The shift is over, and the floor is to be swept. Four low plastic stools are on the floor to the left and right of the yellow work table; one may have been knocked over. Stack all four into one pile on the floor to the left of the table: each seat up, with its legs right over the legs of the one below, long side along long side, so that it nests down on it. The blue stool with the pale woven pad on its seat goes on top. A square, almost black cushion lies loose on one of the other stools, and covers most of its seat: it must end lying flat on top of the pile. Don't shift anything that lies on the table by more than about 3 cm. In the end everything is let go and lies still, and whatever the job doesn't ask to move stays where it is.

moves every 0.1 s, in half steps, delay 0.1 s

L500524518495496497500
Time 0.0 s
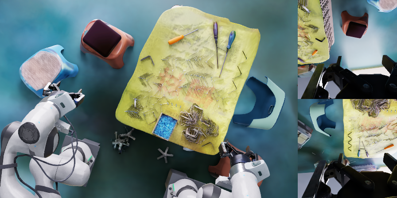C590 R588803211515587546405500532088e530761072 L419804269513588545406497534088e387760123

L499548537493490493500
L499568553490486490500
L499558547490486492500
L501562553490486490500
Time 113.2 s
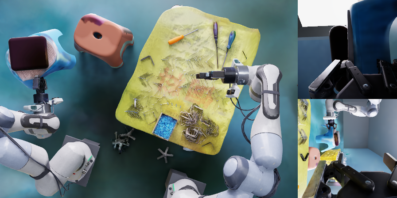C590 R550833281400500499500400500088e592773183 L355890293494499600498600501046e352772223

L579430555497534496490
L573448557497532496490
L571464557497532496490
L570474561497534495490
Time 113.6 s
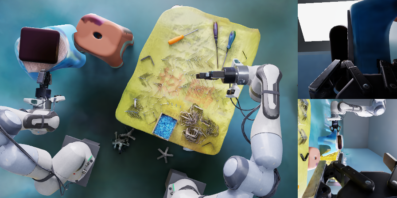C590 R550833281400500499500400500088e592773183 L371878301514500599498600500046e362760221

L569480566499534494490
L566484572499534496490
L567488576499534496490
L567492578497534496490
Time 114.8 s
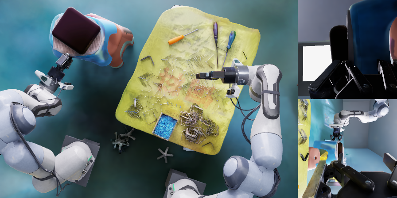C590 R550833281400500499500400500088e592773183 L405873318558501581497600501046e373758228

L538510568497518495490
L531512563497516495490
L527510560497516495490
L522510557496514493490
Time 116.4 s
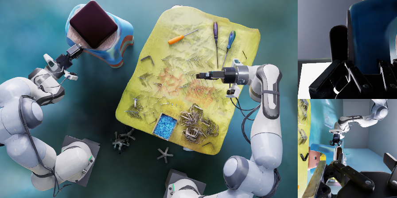C590 R550833281400500499500400500088e592773183 L420873327574501567498600501046e377763235

L491508535
L493506528
L497502517
L498498509
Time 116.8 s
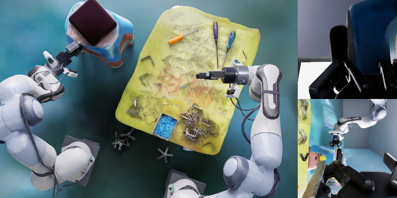C590 R550833281400500499500400500088e592773183 L419875331574500567500600500046e377765237

L500494500
L499494496
L499494496
L499494496
L494522489
L487550484500504500490
L486576482
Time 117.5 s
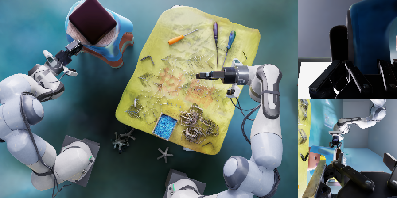C590 R550833281400500499500400500088e592773183 L418877331574501567500600499046e376768239

L485594487
L491600498
L496600503506502499490
L501572506508502498490
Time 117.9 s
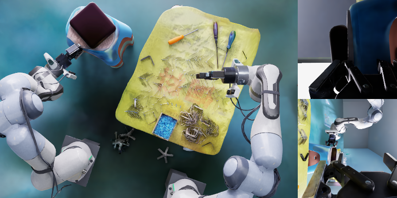C590 R550833281400500499500400500088e592773183 L416888329575503566499600496046e373774242

L503564505508502498490
L503554505508502500490
L505546503508500500490
L504542501508500500490
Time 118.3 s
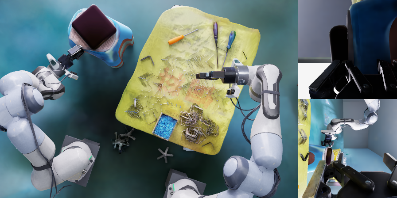C590 R550833281400500499500400500088e592773183 L416898329575502566500600497046e371783246

L504538499508500500490
L504536499506500501490
L504526499506500501490
L506522499506502501490
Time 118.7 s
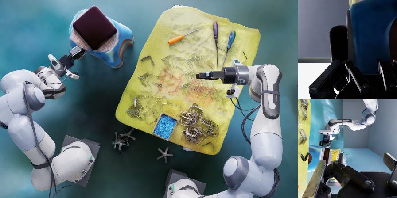C590 R550833281400500499500400500088e592773183 L416904330575502566500600497046e370788248

L506520499508502500490
L505520497506502501490
L505522495506500501490
L507524494506500499490
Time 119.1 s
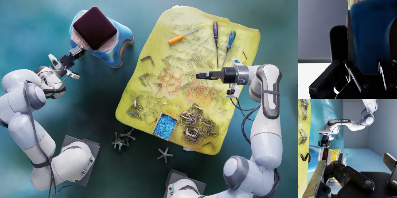C590 R550833281400500499500400500088e592773183 L415906330576502565500600497046e370791249

L507520494506500499490
L507516493
L507514493
L507510493
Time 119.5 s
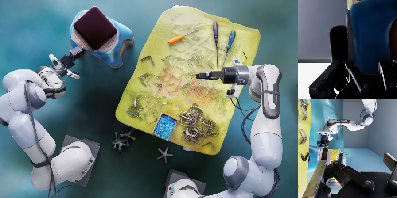C590 R550833281400500499500400500088e592773183 L415908330575502566500600498046e370793250

L507508493
L507508493
L507506493
L505504495
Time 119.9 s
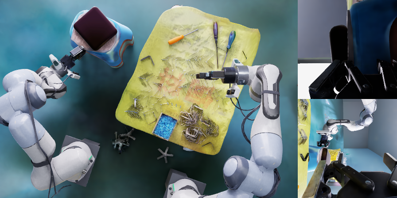C590 R550833281400500499500400500088e592773183 L416908330575501566500600499046e369793250

L505502495
L504500497
hold
hold
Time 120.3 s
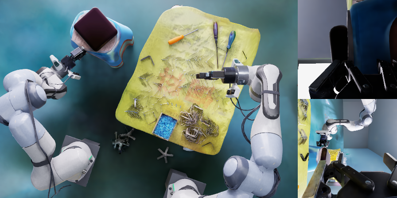C590 R550833281400500499500400500088e592773183 L416909329575500566500600500046e369794250

hold
L502502500
L500506502
L500506502500500500514
L500506502500500500510
L500506502500500500510
L498508502498500500506
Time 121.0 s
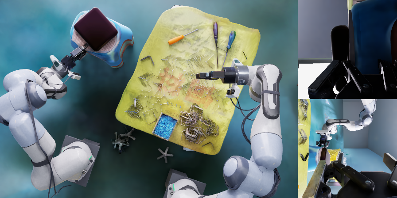C590 R550833281400500499500400500088e592773183 L416909329576499565501600500054e369795250

L494510501
L494510501
L494510501
L494508501
L494508501
L494506501
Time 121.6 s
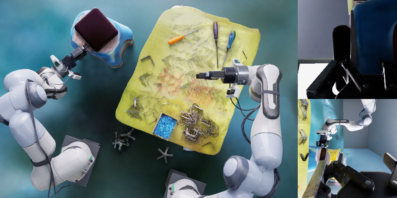C590 R550833281400500499500400500088e592773183 L417909329576499565501600500056e369795250

L496504501
L496504501
L496496501498500502512
L498486500498500500512
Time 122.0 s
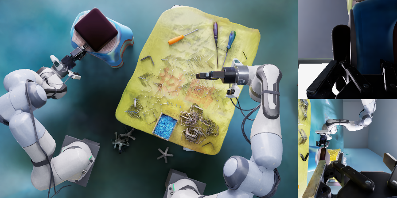C590 R550833281400500499500400500088e592773183 L416909330576500565500600500056e369795250

L490484492498500500512
L482484483
L469484470
L461486457
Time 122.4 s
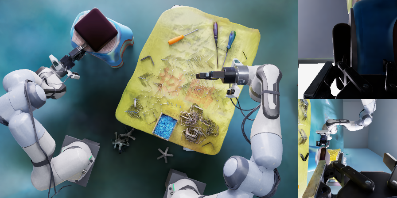C590 R550833281400500499500400500088e592773183 L414909330576500565500600500068e368795250

L450484443
L441480432
L436478427
L434476426
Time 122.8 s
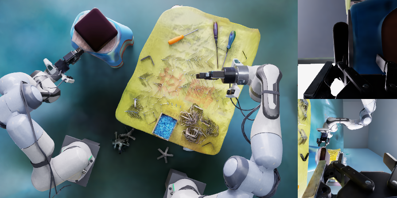C590 R550833281400500499500400500088e592773183 L406910323576501565499600499068e365794248

L449476439
L456452444502498498507
L461430447502500500507
L460410443502500500513
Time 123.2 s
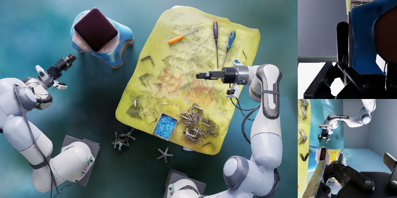C590 R550833281400500499500400500088e592773183 L396909315576501565500600499071e360792244

L455398442502500500507
L453392438500498498513
L453392438500498498507
L472418453500496498507
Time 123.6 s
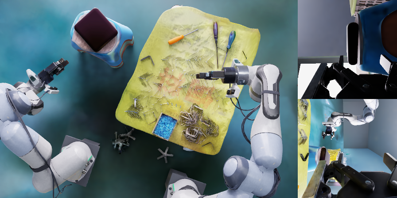C590 R550833281400500499500400500088e592773183 L386897307577501564499600500088e358783238

L490444469
L507466482
L516478489
L514484491
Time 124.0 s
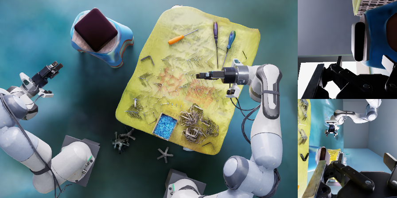C590 R550833281400500499500400500088e592773183 L383892304576501565499600499088e358777235

L513484493
L509484496
L506486499
L504490501
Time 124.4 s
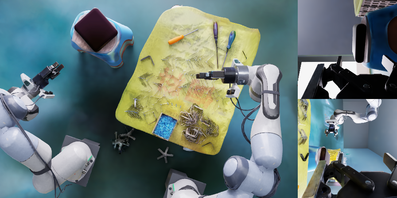C590 R550833281400500499500400500088e592773183 L385890302576500565501600499088e359776234

L500494502
hold
L496504503
L496506503
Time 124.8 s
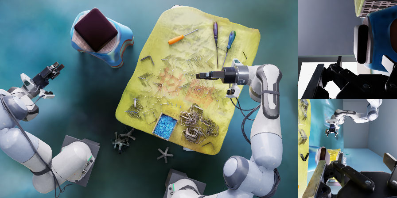C590 R550833281400500499500400500088e592773183 L385889302576500565500600500088e359775234

L496506503
L496506503
L498506502
L499506504
L498504502
L500504502
L500506500
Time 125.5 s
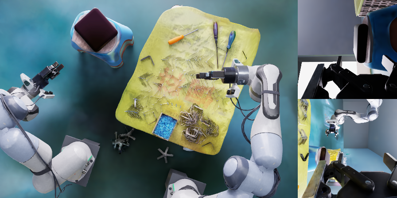C590 R550833281400500499500400500088e592773183 L385889303575500566500600500088e359775234

L500506500
L500506500
L500504500
hold
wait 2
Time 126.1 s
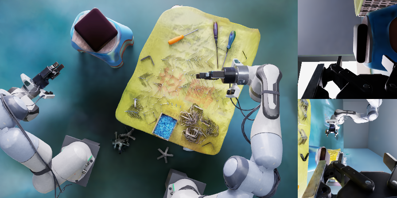C590 R550833281400500499500400500088e592773183 L385889303575500566500600500088e359775234

hold
hold
hold
hold
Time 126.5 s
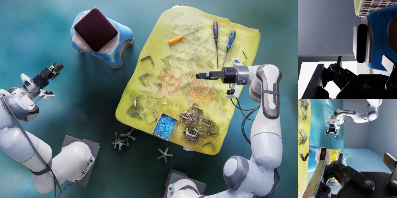C590 R550833281400500499500400500088e592773183 L385890302575500566500600500088e359775234

hold
hold
hold
hold
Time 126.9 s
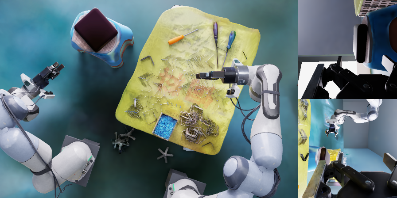C590 R550833281400500499500400500088e592773183 L385890302575500566500600500088e359775234

hold
hold
hold
